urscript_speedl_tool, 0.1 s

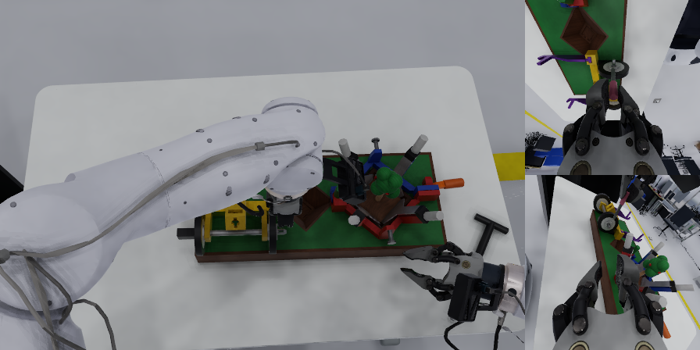R 243 860 210, -93 18 32, 21 -46 87, 22. L 35 820 285, 2 100 -2, 2 -2 -100, 13. Camera 1019, 0 92 39, 100 0 0

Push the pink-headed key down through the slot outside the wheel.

speedl(in_tool([0.002, -0.004, 0.000, 0.00, 0.00, 0.00]), a=5) # right
rq_move(202) # right
speedl(in_tool([-0.009, 0.000, 0.033, 0.02, -0.06, 0.09]), a=5) # left
rq_move(255) # left
